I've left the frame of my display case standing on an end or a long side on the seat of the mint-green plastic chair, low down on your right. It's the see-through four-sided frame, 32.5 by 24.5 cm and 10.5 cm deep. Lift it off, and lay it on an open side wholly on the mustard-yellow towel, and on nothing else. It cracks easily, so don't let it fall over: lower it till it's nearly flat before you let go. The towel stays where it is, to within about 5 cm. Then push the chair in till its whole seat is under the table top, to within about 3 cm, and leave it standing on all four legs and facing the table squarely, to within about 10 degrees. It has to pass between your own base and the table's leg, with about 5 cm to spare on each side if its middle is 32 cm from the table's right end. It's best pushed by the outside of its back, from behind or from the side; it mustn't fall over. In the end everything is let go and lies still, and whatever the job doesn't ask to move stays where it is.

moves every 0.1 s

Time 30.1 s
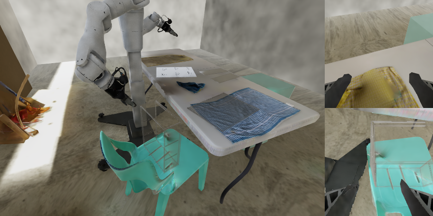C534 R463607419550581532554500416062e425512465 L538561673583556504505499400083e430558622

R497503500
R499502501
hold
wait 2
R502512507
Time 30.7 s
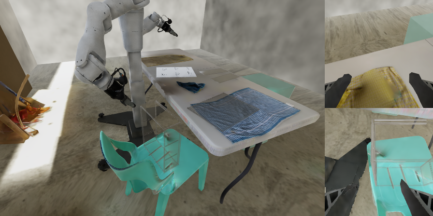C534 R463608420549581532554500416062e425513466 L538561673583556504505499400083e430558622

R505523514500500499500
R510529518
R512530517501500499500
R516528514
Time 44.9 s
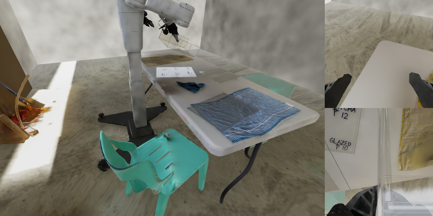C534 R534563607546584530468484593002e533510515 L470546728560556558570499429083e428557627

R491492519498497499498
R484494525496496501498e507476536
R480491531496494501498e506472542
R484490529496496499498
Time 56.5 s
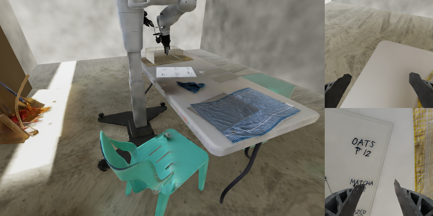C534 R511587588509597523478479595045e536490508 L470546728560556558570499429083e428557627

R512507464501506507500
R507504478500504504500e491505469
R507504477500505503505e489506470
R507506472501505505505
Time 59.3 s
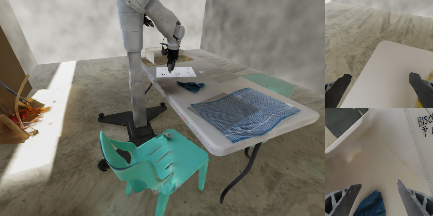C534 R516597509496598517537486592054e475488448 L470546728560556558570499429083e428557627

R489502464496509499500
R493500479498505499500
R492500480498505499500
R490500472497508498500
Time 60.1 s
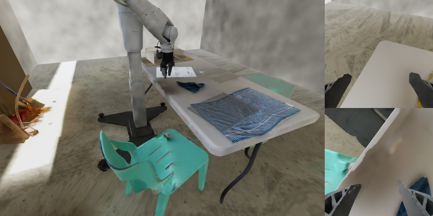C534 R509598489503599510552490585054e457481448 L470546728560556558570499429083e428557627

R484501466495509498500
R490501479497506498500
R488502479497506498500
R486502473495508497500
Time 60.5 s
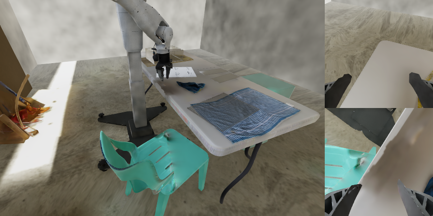C534 R504598476507600503561493579054e448477450 L470546728560556558570499429083e428557627

R480502467494510498500
R487501480497506499500e492489504
R487502479497505498500e493488505
R485502473495507496500
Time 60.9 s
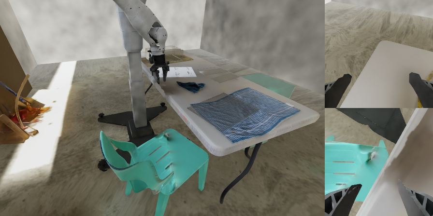C534 R499599466511599496568495573054e443473453 L470546728560556558570499429083e428557627

R479502466494509497500
R486501480497506498500
R486501480496506498500
R483502474495507497500
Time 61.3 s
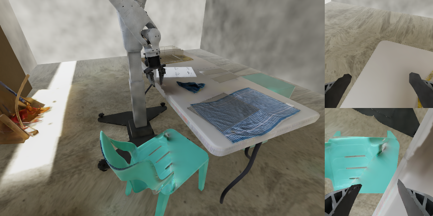C534 R493599456515598488574497567054e437471455 L470546728560556558570499429083e428557627

R477502468494508497500e491490507
R485501480496505498500e497492504
R484501481497505498500
R482501475496506496500
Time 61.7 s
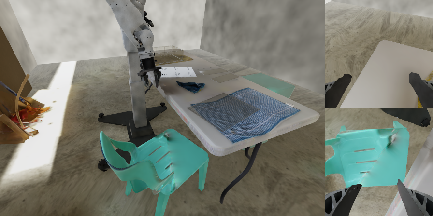C534 R487600446518597481579497561054e434468457 L470546728560556558570499429083e428557627

R476501468494508496500
R485501481496505498500
R485501481497505498500e498497502
R483501475496506496500e496497503
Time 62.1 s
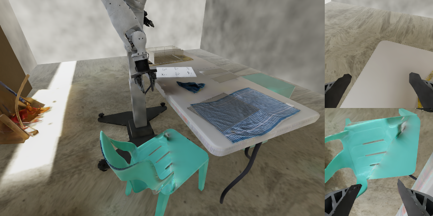C534 R482600438521595475583497556054e431467459 L470546728560556558570499429083e428557627

R474501469494507497500
R483501481496504498500
R485501482497504498500
R482500476496505496500
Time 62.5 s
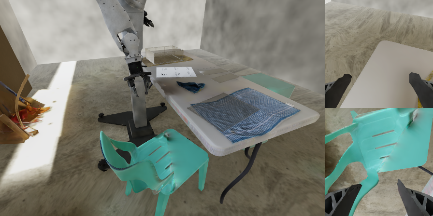C534 R474600427522592467587497549054e428467461 L470546728560556558570499429083e428557627

R475500470495506496500
R484500482497504498500
R485500482497504498500e498501501
R482500476496505497500e497503501
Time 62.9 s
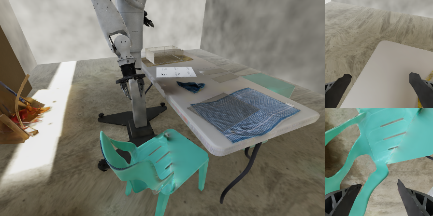C534 R467600417524589461590495544054e426468462 L470546728560556558570499429083e428557627

R475501470496506497500
R485501482497504498500
R483501482497503498500
R481501477497503497500
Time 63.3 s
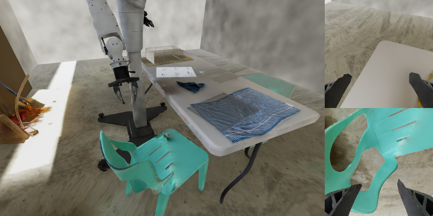C534 R460600408525586455592494540054e424471463 L470546728560556558570499429083e428557627

R473500470496505497500
R484501483498503498500
R484501483498503498500
R481501477497504497500
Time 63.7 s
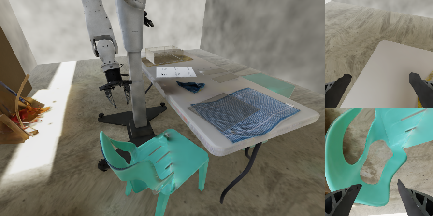C534 R454600400526584452593492537054e421473464 L470546728560556558570499429083e428557627

R474501472496505498500
R475503473497504498500e499514499
R476503472497504497500
R479503476497503498500
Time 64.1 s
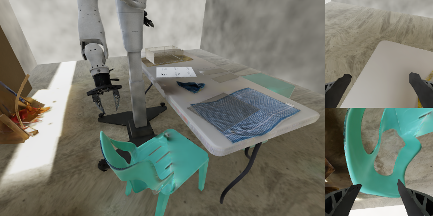C534 R444600387526580445594491532054e420479464 L470546728560556558570499429083e428557627

R483503480498503498500
R485503484
R487503486499502499500
R491503489
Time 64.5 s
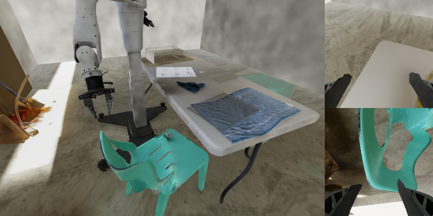C534 R438601380526578443595490529054e420484464 L470546728560556558570499429083e428557627

R496503494499501499500
R496503495
R496503495
R495503495
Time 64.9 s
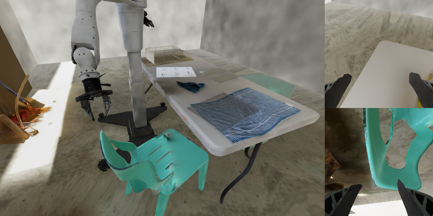C534 R436601377526577442595490529054e420487464 L470546728560556558570499429083e428557627

R497503496500500499500
R498504497
R497504497
R498503497499500500500
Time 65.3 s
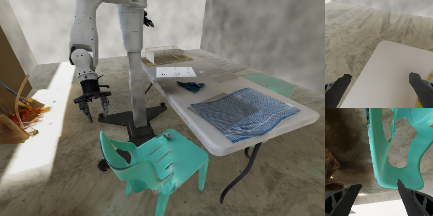C534 R435602376526577442595489528054e420489463 L470546728560556558570499429083e428557627

R498502498
R499502500
hold
R501502502
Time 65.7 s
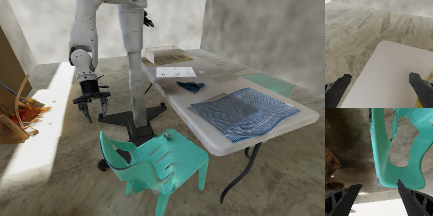C534 R434602375526577441595489528054e420490463 L470546728560556558570499429083e428557627

R501502502
R501501502
R500501501
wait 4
R502511496501500500500
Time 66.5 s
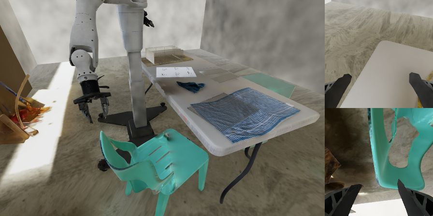C534 R434603375526577441595489528054e421491463 L470546728560556558570499429083e428557627

R505523491502501500500
R509530489503500501491
R509529489503500501491
R505518492501500501495
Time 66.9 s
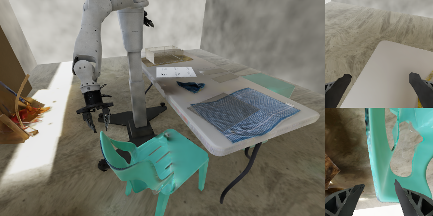C534 R437614371525579444595489528046e426503461 L470546728560556558570499429083e428557627

R504515493501500501495
R503515493501500501495
R506515494
R504512496501500500500
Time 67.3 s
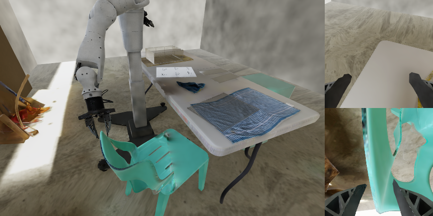C534 R438620369524580445596490528042e430510461 L470546728560556558570499429083e428557627

R502506498501500500460
R501501498500500500460
R500500499500500500472
R502500500500500500483
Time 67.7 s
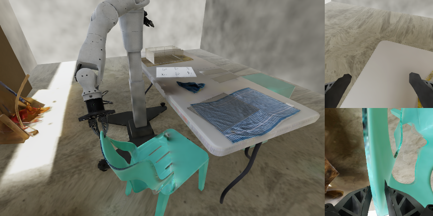C534 R438621369524580445596490528018e432512461 L470546728560556558570499429083e428557627

R502500500500501500483
R502500500500501500483
hold
hold
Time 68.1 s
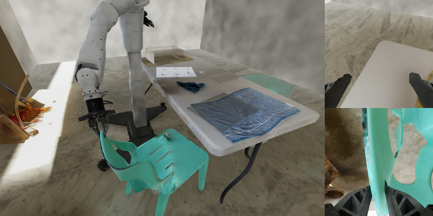C534 R438621369524580445596491527018e431512461 L470546728560556558570499429083e428557627

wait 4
R503498501
R505497502
R507495504
R509493504499499500490
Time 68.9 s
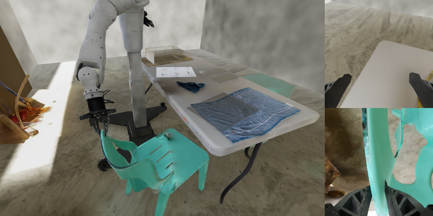C534 R439620370523580445596491527018e430509461 L470546728560556558570499429083e428557627

R509494504
R508494503
R506496502
R505498500
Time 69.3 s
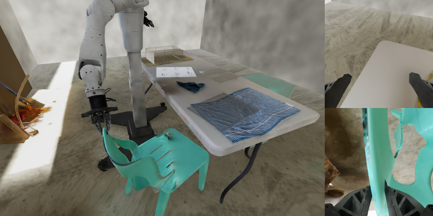C534 R440618371523580445596492527018e429505460 L470546728560556558570499429083e428557627

R504499499
R504499499
R504499499
R504499499
R504499499
R504499499
R497499504499502500490
R491499509499504500490
R485498514500505499490
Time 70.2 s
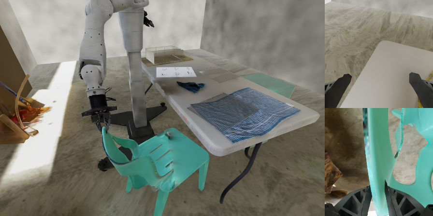C534 R438619374521580444597492525018e427504461 L470546728560556558570499429083e428557627

R481496515499506499490
R476495515498507500490
R473493513498508501490
R471492512498508502490
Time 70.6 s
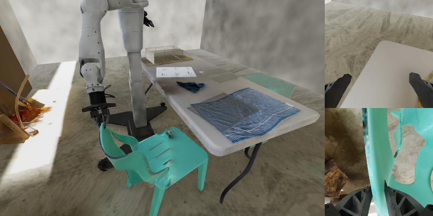C534 R433620383519581444598489517017e421501464 L470546728560556558570499429083e428557627

R469491512498508502490
R470492513497508502490
R470492514497508502490
R471492516498509502490
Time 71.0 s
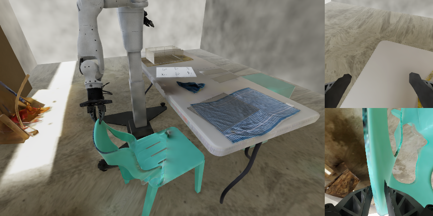C534 R424620392512581442599490507017e415497469 L470546728560556558570499429083e428557627

R471493517498509502490
R472493517498508501490
R473493516498507501490
R478494509498505502490
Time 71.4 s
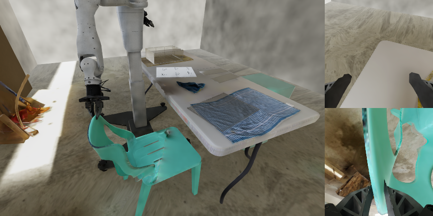C534 R418619400508581441599489498016e410494473 L470546728560556558570499429083e428557627

R480494507499505503490
R481494508499505502490
R480494509498505502490
R481495507498505502490
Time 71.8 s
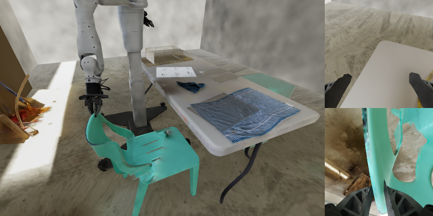C534 R415619404505581441599490494015e409493475 L470546728560556558570499429083e428557627

R483495505499504502490
R484495503499503502490
R484495502499503503490
R485495502499503503490
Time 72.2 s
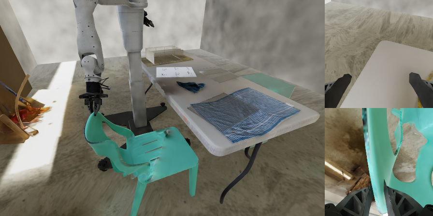C534 R413619407503581441599490491016e408492477 L470546728560556558570499429083e428557627

R485495502499503502490
R485495503499503502490
R485495502498503502490
R486495500498502502490
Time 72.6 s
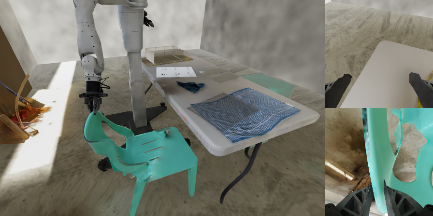C534 R412619409502581441599490490015e407492478 L470546728560556558570499429083e428557627

R488495497499502502490
R489496497499502502490
R489496497499502502490
R489495497499501502490
R489496497
R489496497499501502490
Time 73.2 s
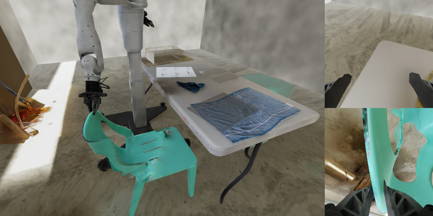C534 R411619409501581441599490489015e407492478 L470546728560556558570499429083e428557627

R492496496
R496497496
R499498497
R500498498
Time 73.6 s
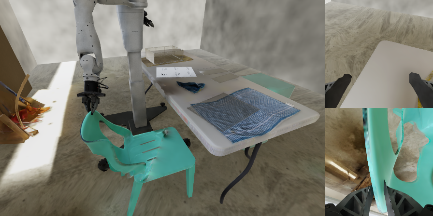C534 R409618409500580441599491488015e407491478 L470546728560556558570499429083e428557627

R500498498
R501499498
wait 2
R499500504500502500490
R496500509
R494500514500503500490
R492501516500504500490
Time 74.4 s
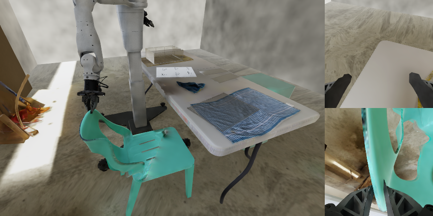C534 R408618411498580440599491486015e406491479 L470546728560556558570499429083e428557627

R492502516501503500490
R493501515501503500490
R495502509501502501540
R496504505501500501540
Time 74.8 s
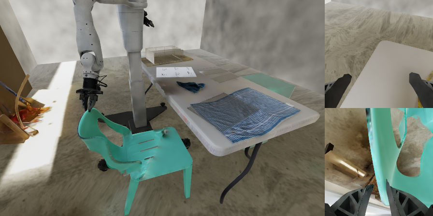C534 R403616413493578438598493480032e404490481 L470546728560556558570499429083e428557627

R504507506502499499536
R510509509503498498516
R510510504505496498500
R510510498507493499500
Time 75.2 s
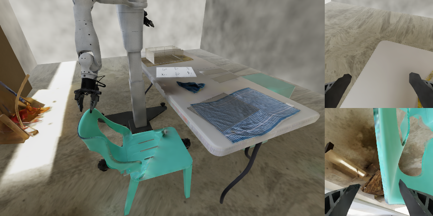C534 R402616412494579439598493482058e404490481 L470546728560556558570499429083e428557627

R511509489509490500500
R511509484510488501500
R509509478511486502500
R509512476513484502500
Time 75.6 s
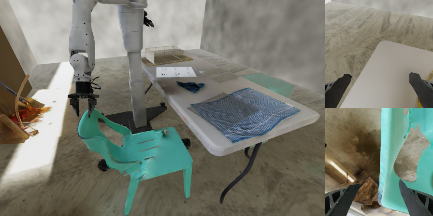C534 R403617403500585448600497496058e410490474 L470546728560556558570499429083e428557627

R509514478513484502500
R507515481512486503500
R510515487510489502500
R513514492508491501500
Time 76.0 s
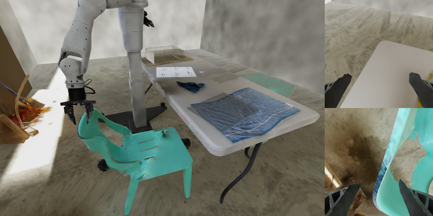C534 R405620391506592461599501517058e419498466 L470546728560556558570499429083e428557627

R517512503506494500500
R521509510504497500500
R524509514504498499500
R527507513504499499500
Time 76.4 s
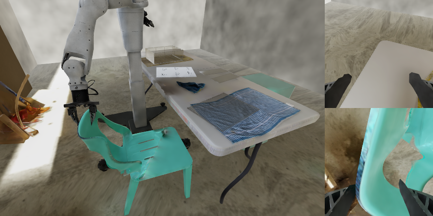C534 R409621391505593463598502520058e421498464 L470546728560556558570499429083e428557627

R529507514503499499500
R534508515503498498500
R542509517504497496500
R548511519505496495495
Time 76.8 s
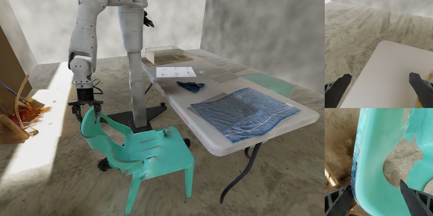C534 R415620392503592462598505519060e422494463 L470546728560556558570499429083e428557627

R551512521505497495495
R549511521504497496500
R547509520504497497500
R545509520505497497500
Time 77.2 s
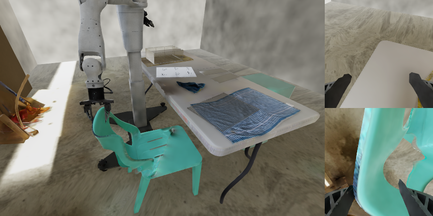C534 R426620395503592462598505520057e423491461 L470546728560556558570499429083e428557627

R546509521505496496500
R547509522504496496500
R500500500500500500500
R500500500500500500500
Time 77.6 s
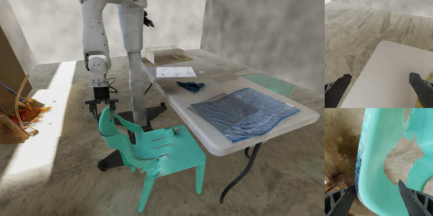C534 R431619395504592461598505521057e425490460 L470546728560556558570499429083e428557627

hold
R509506510503499499500
R507507511503499499500
R507507511503499499500
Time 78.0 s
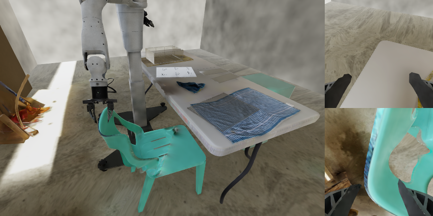C534 R430618393502591458598506519056e424489460 L470546728560556558570499429083e428557627

R507507511503499499500
R506507510503499499500
R505506508
R503504505
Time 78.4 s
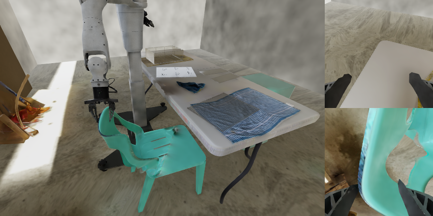C534 R431619394503591460598505520056e424490460 L470546728560556558570499429083e428557627

R501502503
R501501502
hold
hold
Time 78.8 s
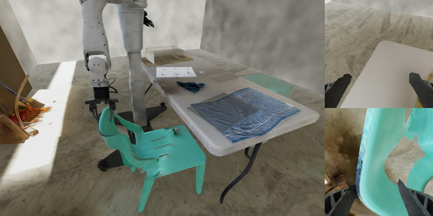C534 R431620395504592460598505520056e424490460 L470546728560556558570499429083e428557627

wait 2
R501508500
R501516501
R506516501
R509512501
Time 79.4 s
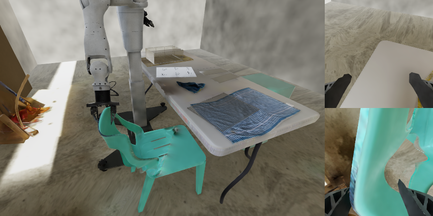C534 R431624396503592461598506520056e425494460 L470546728560556558570499429083e428557627

R515507501
R521504503500498499500
R526502504501498498500
R530502505501498497500
